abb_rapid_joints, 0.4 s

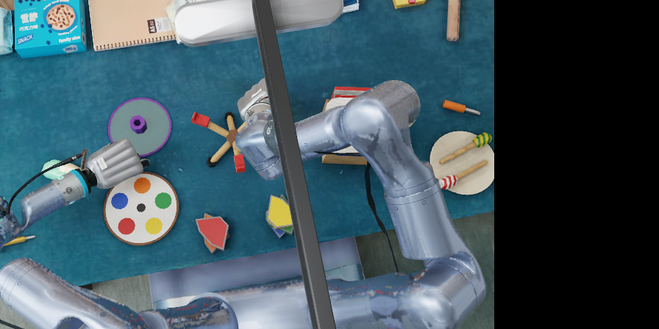R joints 113 -75 11 -96 69 57 -97, 375 -66 156, -37 -23 -90, 88 24 -42, 31, tips -10 101 120, -23 124 146, -30 85 92, -45 83 82, -60 78 70. L joints -42 -78 8 -57 124 67 4, 369 264 47, 13 3 -99, 32 -95 2, 73, tips 0 80 131, 13 141 146, 19 66 66, 34 65 59, 50 71 53. Camera -5 43 1221, 28 -4 -96, -15 -99 0
T_ROB_R: MoveAbsJ [113.2,-74.9,10.9,-95.7,68.5,57.3,-96.7], vmax, fine, tool0;
T_ROB_R: g_MoveTo 31.0;
T_ROB_R: Set_thumb [-9.8,101.1,119.5];
T_ROB_R: Set_index [-22.9,124.0,145.9];
T_ROB_R: Set_middle [-29.5,84.8,92.1];
T_ROB_R: Set_ring [-45.0,82.8,82.0];
T_ROB_R: Set_little [-60.0,77.9,70.3];
T_ROB_L: MoveAbsJ [-41.6,-77.7,8.5,-56.7,123.8,67.2,3.7], vmax, fine, tool0;
T_ROB_L: g_MoveTo 73.4;
T_ROB_L: Set_thumb [-0.2,79.7,131.2];
T_ROB_L: Set_index [13.4,140.9,146.4];
T_ROB_L: Set_middle [18.7,65.5,66.3];
T_ROB_L: Set_ring [33.8,65.5,59.1];
T_ROB_L: Set_little [49.9,71.2,53.2];

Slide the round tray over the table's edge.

T_ROB_R: g_MoveTo 37.3;
T_ROB_R: Set_index [-22.9,123.8,145.8];
T_ROB_L: MoveAbsJ [-43.3,-82.5,10.5,-46.3,127.8,72.6,1.8], vmax, fine, tool0;
T_ROB_L: g_MoveTo 79.9;
T_ROB_L: Set_thumb [-0.3,80.1,130.9];
T_ROB_L: Set_index [13.5,140.3,146.4];
